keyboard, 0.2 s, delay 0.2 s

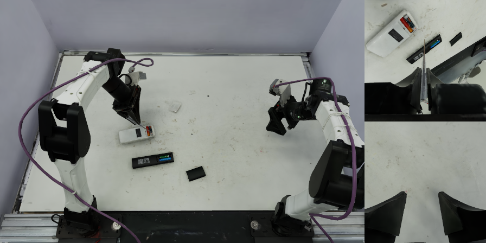R 320 813 491, -53 73 42, 64 2 77, 60. L -156 800 487, 46 88 -9, 86 -47 -20, 12. Camera 939, 0 86 51, 100 0 0

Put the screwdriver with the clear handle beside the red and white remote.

L> d17 r3 s14 i3 e11 j5 x12
